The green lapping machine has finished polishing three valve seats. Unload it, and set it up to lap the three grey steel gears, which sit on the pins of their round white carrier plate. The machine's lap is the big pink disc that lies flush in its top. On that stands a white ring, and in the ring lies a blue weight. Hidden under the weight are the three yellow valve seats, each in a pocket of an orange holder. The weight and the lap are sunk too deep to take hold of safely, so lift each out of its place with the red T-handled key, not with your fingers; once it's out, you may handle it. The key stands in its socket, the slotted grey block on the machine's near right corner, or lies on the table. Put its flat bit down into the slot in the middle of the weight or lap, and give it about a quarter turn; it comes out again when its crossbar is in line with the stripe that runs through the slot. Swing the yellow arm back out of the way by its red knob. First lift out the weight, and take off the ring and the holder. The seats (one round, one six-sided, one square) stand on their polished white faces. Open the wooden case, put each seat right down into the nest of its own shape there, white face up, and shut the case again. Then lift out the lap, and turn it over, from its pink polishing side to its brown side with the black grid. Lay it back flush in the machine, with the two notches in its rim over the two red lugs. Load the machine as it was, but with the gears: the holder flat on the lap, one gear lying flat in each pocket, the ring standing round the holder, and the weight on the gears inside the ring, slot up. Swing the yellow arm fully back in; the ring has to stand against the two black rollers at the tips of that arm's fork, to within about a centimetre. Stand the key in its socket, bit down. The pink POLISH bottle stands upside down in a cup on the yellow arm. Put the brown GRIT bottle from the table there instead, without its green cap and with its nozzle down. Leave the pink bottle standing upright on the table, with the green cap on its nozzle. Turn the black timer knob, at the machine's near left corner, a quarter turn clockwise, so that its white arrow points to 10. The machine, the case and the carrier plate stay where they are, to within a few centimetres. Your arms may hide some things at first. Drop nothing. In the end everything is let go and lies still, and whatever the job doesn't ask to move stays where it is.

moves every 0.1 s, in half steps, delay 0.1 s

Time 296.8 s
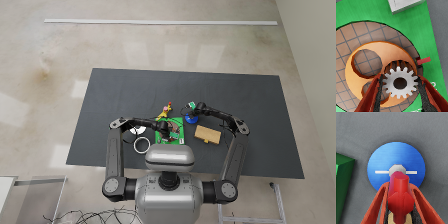C569 R549791354494598517593499538022 L502790312517599496469502405042

L500506500500500500514
L500504500500500500509
L499500502500500500507
hold
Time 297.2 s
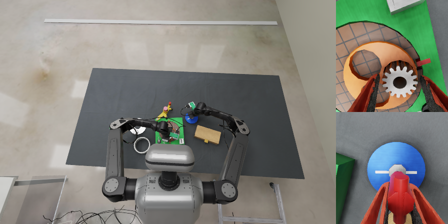C569 R549791354494598517593499538022 L502791312517599496469502405050

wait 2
L498490499
L498478499
L498468499
L499480498
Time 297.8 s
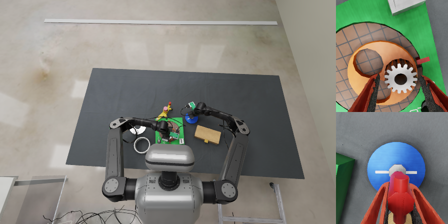C569 R549791354494598517593499538022 L502788312517599497469502405050

L499480498498500501511
L499476498498500501511
L498468501500500500507
L498466501
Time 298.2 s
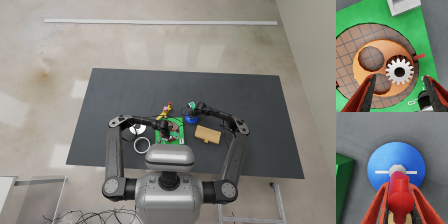C569 R549791354494598517593499538022 L502784312516599496469502405060

L499474498
L499486498
L501496496
L501500496
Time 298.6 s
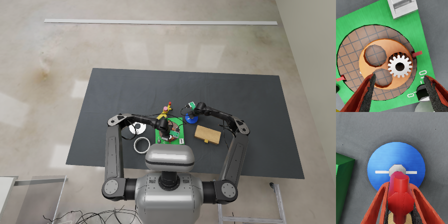C569 R549791354494598517593499538022 L502780313516599497468502405060

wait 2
L487504504
L452514520498498499500
L400528543496494499500
L344540558494488502500
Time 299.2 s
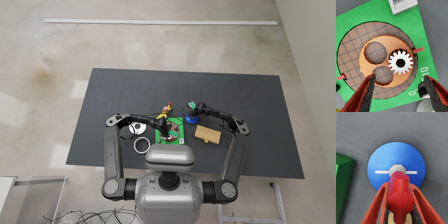C569 R549791354494598517593499538022 L498780315517598496467502406060

L304546557496486501500
L282546546499484502500
L277542527499482502500
L297534509499484502500
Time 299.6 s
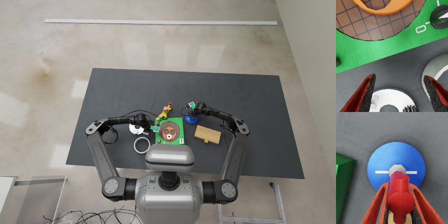C569 R549791354494598517593499538022 L459789324518598496471501404060

L331524497499486504500
L388514494499490504500
L447506496499494502500
L487502497
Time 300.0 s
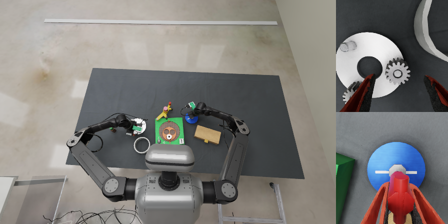C569 R549791354494598517593499538022 L435792324516599496476500403060

hold
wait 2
L499514502
L497526505
L497524503
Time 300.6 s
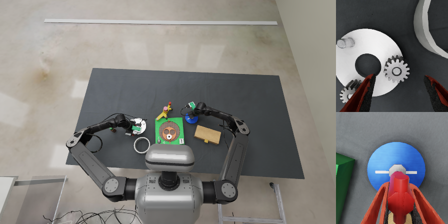C569 R549791354494598517593499538022 L435794324516599496477499403060

L501522504
L500526508
L500522506
L501522502
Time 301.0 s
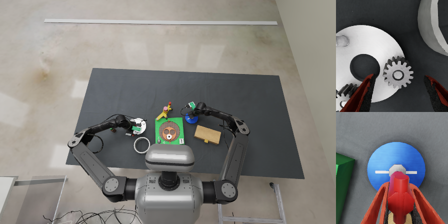C569 R549791354494598517593499538022 L434798324516599495477499403060

L503524503
L502522501
L502514501
L501506502502500499460
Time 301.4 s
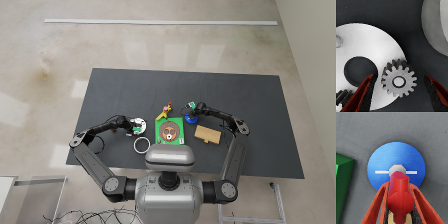C569 R549791354494598517593499538022 L435802324516599495477499403060

L501504502502500499460
L501502502502500501460
L500502500501500502460
L498502501501500502460
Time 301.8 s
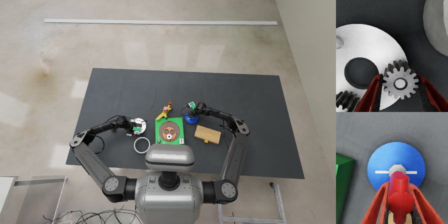C569 R549791354494598517593499538022 L435802325517599496477500403042

L498502501500502500460
L498498501
L496492499501498502490
L498486499
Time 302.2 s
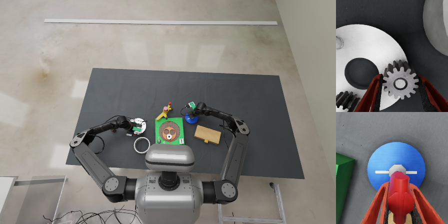C569 R549791354494598517593499538022 L435802325516599496477500403042

L500482500
L500478500
L500472500
L498468501
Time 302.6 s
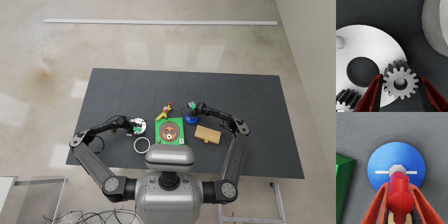C569 R549791354494598517593499538022 L435800324516599497477500403042

L498468501
L498466501
L499462502
L497460503
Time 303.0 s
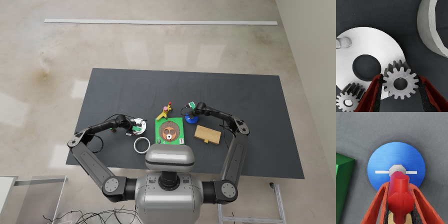C569 R549791354494598517593499538022 L435794324516599496477500403042

L497472503
L496486501
L496492501
L496494501
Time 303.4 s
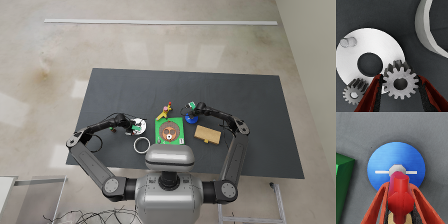C569 R549791354494598517593499538022 L435792324516599496477500403042

L496494501
L496494501
L496494501
L498496501
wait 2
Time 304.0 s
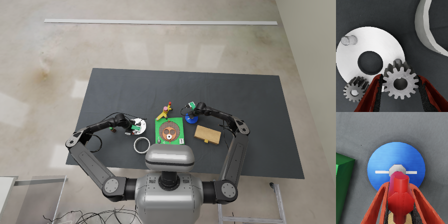C569 R549791354494598517593499538022 L435791324516599497477500403042

hold
L514498504499504498490
L551498513499508498490
L602494521499516498490
L660488524499526498490
L697480515499532496490
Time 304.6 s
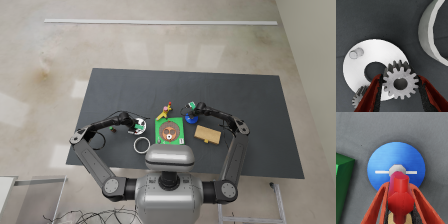C569 R549791354494598517593499538022 L448790327515599494471499404042

L712476501501536498490
L705472484501534498490
L685470471502532499490
L649474469502526499490
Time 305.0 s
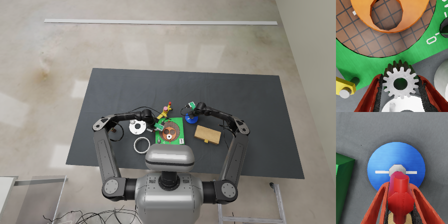C569 R549791354494598517593499538022 L484785326515599492452500412042

L597482475502518499490
L546492487500508500490
L512500497
hold
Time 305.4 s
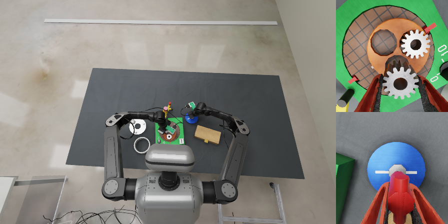C569 R549791354494598517593499538022 L496783323514599491445500416042

hold
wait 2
L502512501
L504532501501500498490
L505538496
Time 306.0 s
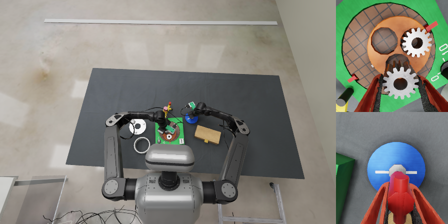C569 R549791354494598517593499538022 L496784324514599491446500416042

L505526495
L505510496
L507498502
L506498500
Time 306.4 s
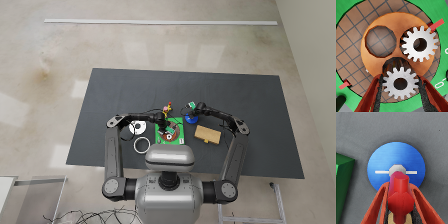C569 R549791354494598517593499538022 L496788323514599491446500416042

L506498500
L506498500
L504498501
hold
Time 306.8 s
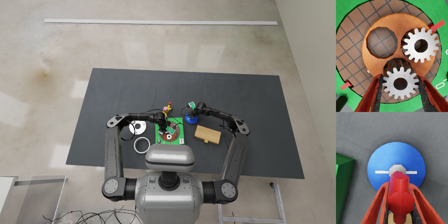C569 R549791354494598517593499538022 L497788323515599491446500416042

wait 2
L500502500
L501504502
L499506502
L498506501
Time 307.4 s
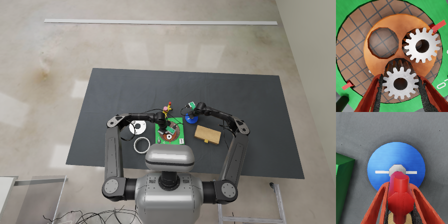C569 R549791354494598517593499538022 L497788323515599491445501416042

L499506498
L499504498
hold
hold
hold
L498502499
L498502499
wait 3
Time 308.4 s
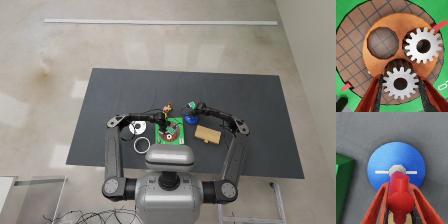C569 R549791354494598517593499538022 L497789323515599491445500416042

hold
L500502500
L500504500
L500506500
L500506500
L502504499
L501504502
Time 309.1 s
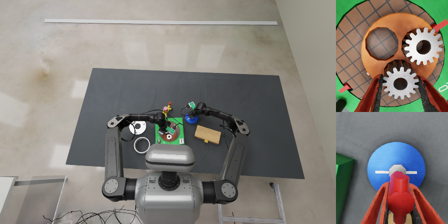C569 R549791354494598517593499538022 L497790323515599491445500416042

L501504502
L501504502
hold
hold
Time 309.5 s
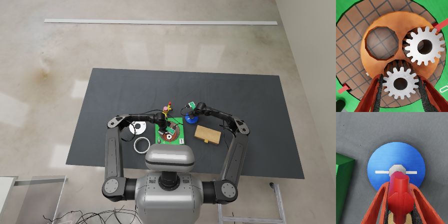C569 R549791354494598517593499538022 L497791323515599491446500416042

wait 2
L502504499
L502508499
L501506498500502500514
L501502498500502500509
L502500499500500500507
hold
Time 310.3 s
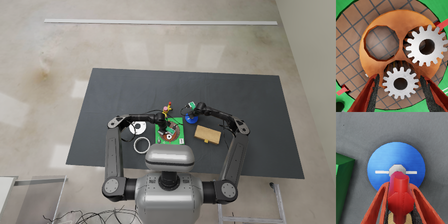C569 R549791354494598517593499538022 L497791323515599491445501416051

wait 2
L498488499
L498476499
L494468500
L493480498
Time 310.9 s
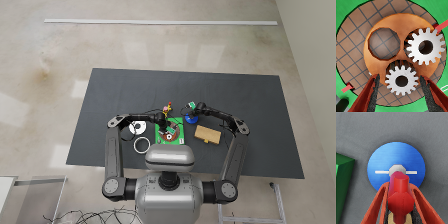C569 R549791354494598517593499538022 L497788323515599492445502417050

L495482497498500501511
L493476498498498501511
L494468500499498502507
L492468502
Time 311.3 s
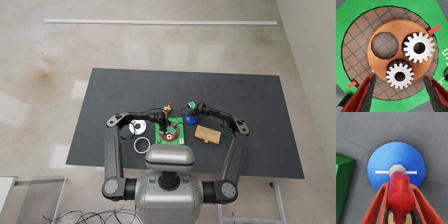C569 R549791354494598517593499538022 L498783323515598491445501417060

L494476500
L493488498
L493496498
L493500498
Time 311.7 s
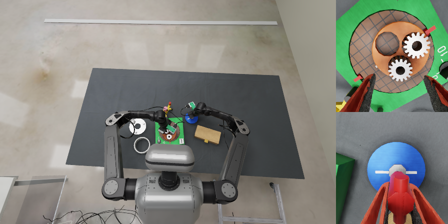C569 R549791354494598517593499538022 L498780323515598492445501417060

L493500498
L493500498
L493500498
L494500500
L496500501
hold
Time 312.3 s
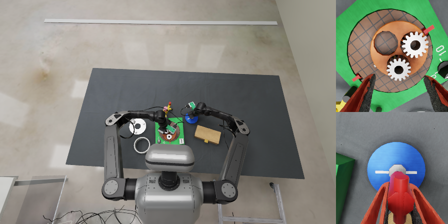C569 R549791354494598517592499538022 L497780323515599491445501416060

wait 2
L488502508499494498500
L458508526498478494500
L415514551495456491500
L372520569495436489500
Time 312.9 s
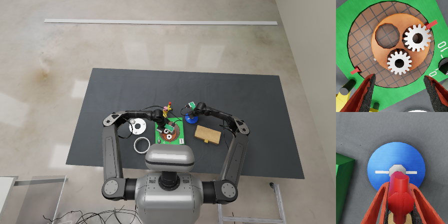C569 R549791354494598517592499538022 L493780326518598492453501412060

L342522573495426489500
L326520567495424489500
L331514556497428490500
L355510538500442492500
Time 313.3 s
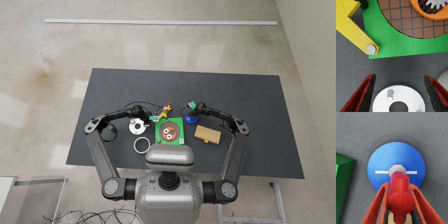C569 R549791354494598517592499538022 L465783338528596500499500400060

L402506521501464496500
L455504509501484498500
L492502502
L502504501
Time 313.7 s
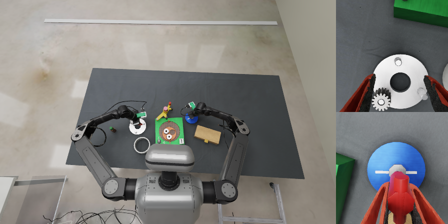C569 R549791354494598517592499538022 L448784342530595506521500402060

L506504500
L506504500
L504502501
hold
L461518509499484498500
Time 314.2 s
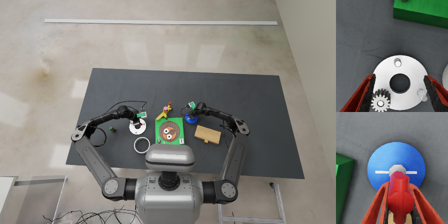C569 R549791354494598517592499538022 L448784342530595506521500402060

L378548524503456495500
L336560521503446497500
L373538506501464502500
L452510501501488502500
